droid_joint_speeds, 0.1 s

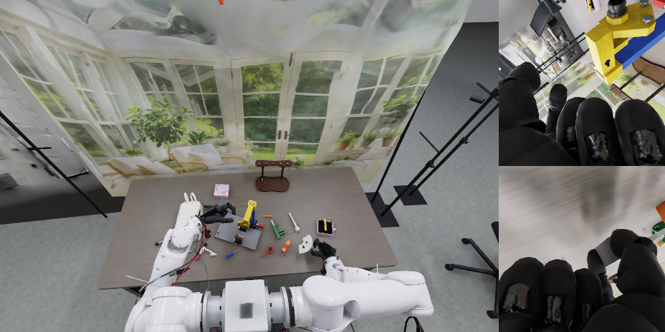R joints -40 -4 -29 -108 19 6 -50, 319 -361 58, 35 64 -68, -79 59 14, 19, tips -15 -135 205, -4 -156 196, -10 -118 108, 4 -116 106, 15 -113 97. L joints 92 -55 -84 -121 -1 4 -34, 383 49 345, -29 -95 -7, 95 -28 -15, 22, tips -13 142 197, -3 159 184, -8 128 111, 4 125 96, 20 119 86. Camera -103 -8 1268, 65 -3 -76, -5 -100 -1

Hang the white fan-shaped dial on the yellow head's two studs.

[0.07, 0.11, 0.06, -0.14, 0.08, -0.01, 0.13, 1.00, 0.000, 0.000, 0.000, 0.000, 0.000, 0.000, 0.000, 0.000, 0.000, 0.000, 0.000, 0.000, 0.000, 0.000, 0.000, 0.09, -0.11, 0.06, 0.04, -0.07, -0.09, -0.02, 0.77, 0.000, 0.000, 0.000, 0.000, 0.000, 0.000, 0.000, 0.000, 0.000, 0.000, 0.000, 0.000, 0.000, 0.000, 0.000]
